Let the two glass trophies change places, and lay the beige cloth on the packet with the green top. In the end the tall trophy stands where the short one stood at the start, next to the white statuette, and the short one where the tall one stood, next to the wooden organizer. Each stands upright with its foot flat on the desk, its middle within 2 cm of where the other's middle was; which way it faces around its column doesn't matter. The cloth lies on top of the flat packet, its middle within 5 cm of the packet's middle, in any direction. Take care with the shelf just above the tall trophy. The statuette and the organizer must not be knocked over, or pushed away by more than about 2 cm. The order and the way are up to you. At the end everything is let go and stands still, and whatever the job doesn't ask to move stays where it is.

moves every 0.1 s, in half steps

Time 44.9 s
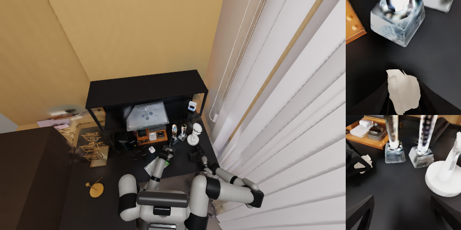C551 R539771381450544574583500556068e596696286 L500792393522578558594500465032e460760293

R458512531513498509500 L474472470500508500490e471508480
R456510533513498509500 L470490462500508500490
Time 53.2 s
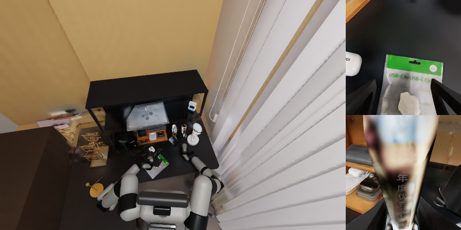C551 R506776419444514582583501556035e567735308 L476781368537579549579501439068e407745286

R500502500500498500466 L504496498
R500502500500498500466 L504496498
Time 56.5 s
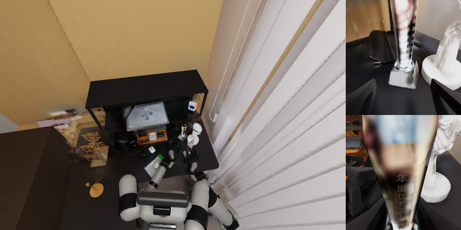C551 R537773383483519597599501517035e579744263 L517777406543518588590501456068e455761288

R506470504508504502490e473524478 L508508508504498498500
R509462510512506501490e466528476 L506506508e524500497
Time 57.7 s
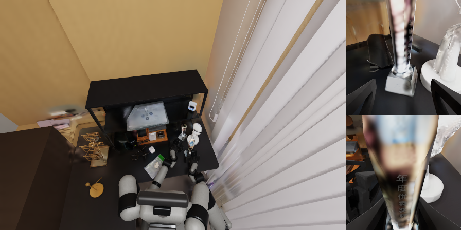C551 R539770383488516598599501512035e570751256 L520778408543513589590500457068e460761289

R500486506
R500490504
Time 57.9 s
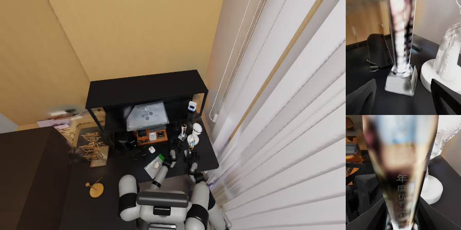C551 R539769383489515598599501511035e570751256 L520778408543513589590500457068e460761289

R500494502
hold
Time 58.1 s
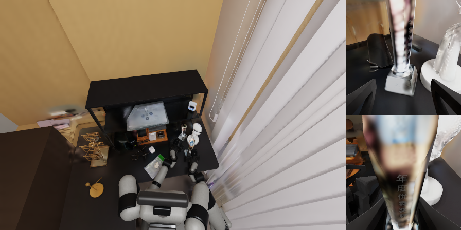C551 R539769383489515598599501511035e570751256 L520778408543513589590500457068e460761289

hold
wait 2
L507500518
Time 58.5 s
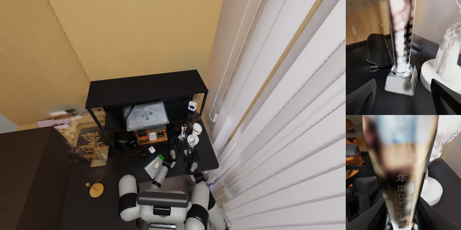C551 R539769383489514598599501511035e570751256 L520778408543514589590500457068e460761290

L514500535
L523492557
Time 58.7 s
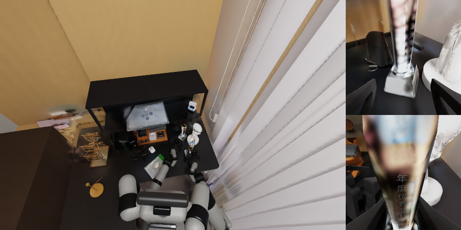C551 R539769383489514598599501512035e570751256 L521780411542515589590500457068e462760292

L530484568
L525484549
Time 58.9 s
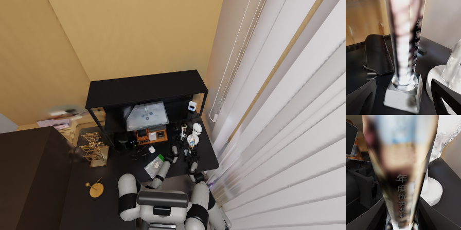C551 R539769384489514598599501512035e570751256 L524779418542514590591501457068e466757299

L522484537
L520492537e530478532
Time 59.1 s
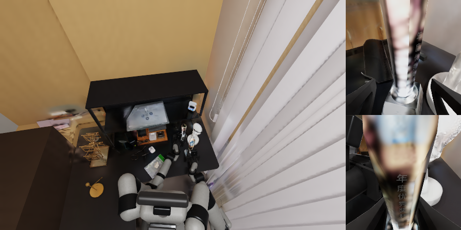C551 R539769384489514598599501512035e570751256 L525779422542514590591501458068e468755303

L520496539e530474536
L522486537
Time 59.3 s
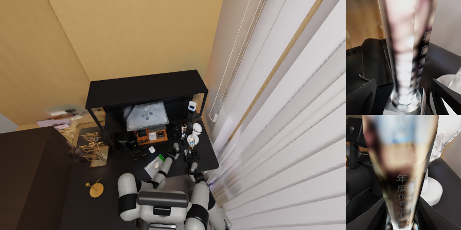C551 R539769384489514598599500512035e570751256 L526780425542514590591501458068e470753305

L517484521502502498460
L507488510500500500460
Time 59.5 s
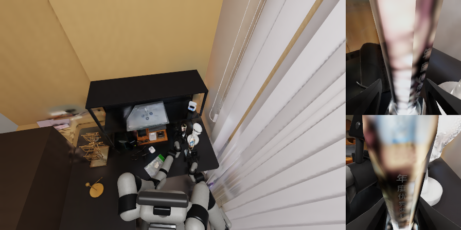C551 R539769384489514598599500512035e570751256 L528778427542513590590500457044e472751308

L502496502500500500460
L500498500500500500465
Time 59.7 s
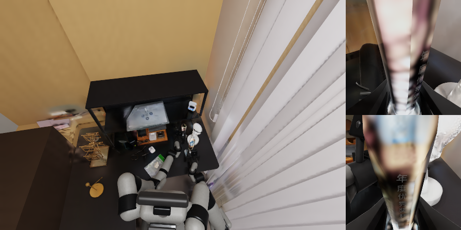C551 R539769384489514598599500512035e570751256 L528778427542513590590500457036e472751308

L502498500500500500465
L502498500500500500465
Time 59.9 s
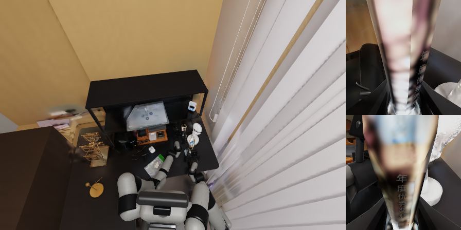C551 R539769384489514598599500512035e570751256 L528778427542513590590500457036e472751308

L500490500
L500480500
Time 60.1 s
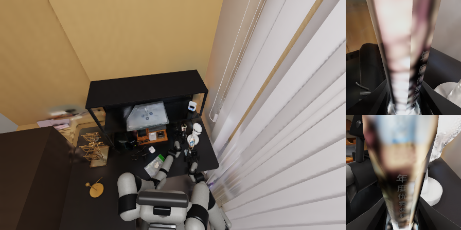C551 R539769384489514598599500512035e570751256 L528778427542514590590500457036e472751308

L488478495500508500490
L475478491504518498490
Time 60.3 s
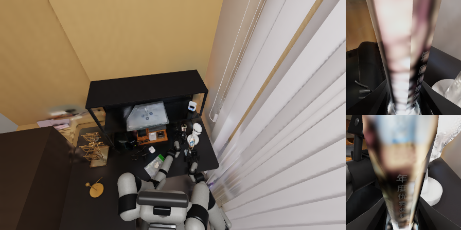C551 R539769383489514598599501511035e569751256 L527778426546516587589500453036e470753307

L455478491504526498490
L447480489504532498490
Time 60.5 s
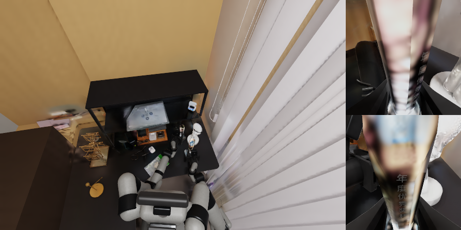C551 R539769383489514598599501511035e569751256 L523778424555516582583499444036e464755305

L441480488506534498490
L445480487506534500490
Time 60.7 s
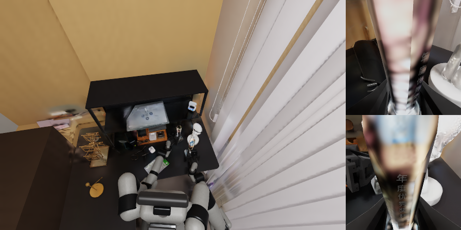C551 R539769383489514598599501511035e569751256 L518778422565516574575499434036e458756304

L466478494506522500490
L470480496504516500490
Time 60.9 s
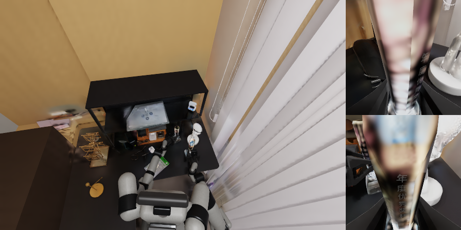C551 R539769383489514598599501511035e569751256 L514778421570516570571499429036e453757303

L473480492504518498490
L471478492504518498490
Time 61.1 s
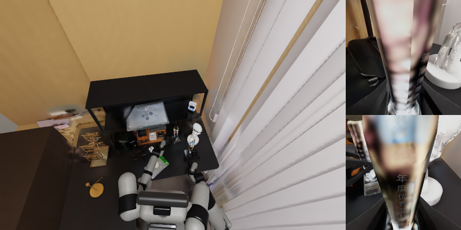C551 R539769383489514598599501511035e569751256 L513778420574516565566499425036e451757303

L478478501506510500490
L486480499506506498490
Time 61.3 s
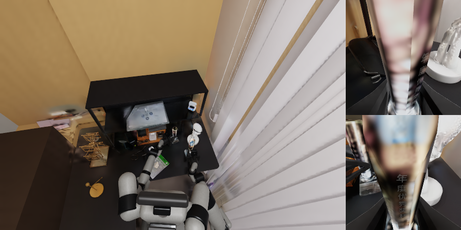C551 R539769383489514598599501511035e569751256 L510778419576516563564499423036e448756303

L488482497504506498490
L486482497504504498490
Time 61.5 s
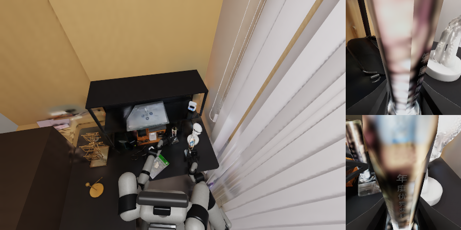C551 R539769383489514598599501511035e569751256 L509778419577516561562499422036e447756303

L486482501
L492488502
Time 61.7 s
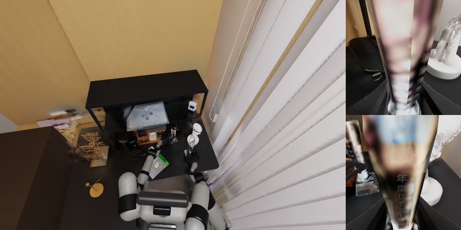C551 R539769383489514598599501511035e569751256 L508778418577516561562500422036e447757303

L498492502
L498496502
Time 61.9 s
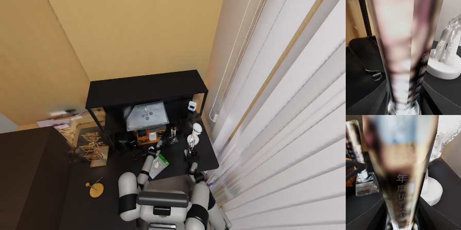C551 R539769383489514598599501511035e569751256 L508778418578516561562500421036e447757303

L498500502
L498500502
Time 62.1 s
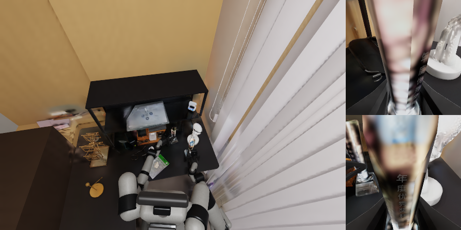C551 R539769383489514598599501511035e569751256 L508778418578515561562501421036e447757303

hold
hold
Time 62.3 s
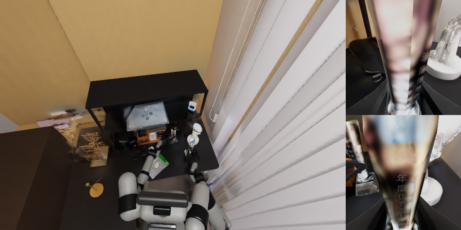C551 R539769383489514598599501511035e569751256 L508778418578514561562501421036e447756303

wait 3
L498500502500502500522
L498500502500502500522
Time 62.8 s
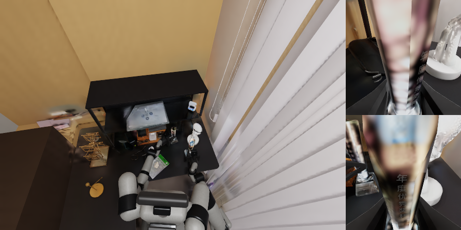C551 R539769383489514598599501511035e569751256 L507778419578514561561501421045e447756303

L498500500500500500519
L504500498
